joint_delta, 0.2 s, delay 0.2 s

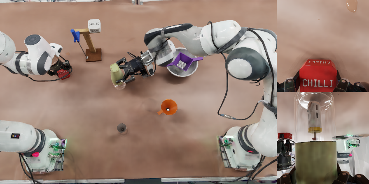R joints 28 45 22 -101 91 127 34, 333 140 136, -38 89 -23, -92 -39 0, 68. L joints -6 15 -2 -151 -2 167 -30, 417 475 14, 0 0 -100, 39 -92 0, 62. Camera -82 9 1055, 33 0 -94, -1 -100 -1

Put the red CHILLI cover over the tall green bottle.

R500500500500500500500460 L501498499500499494501460
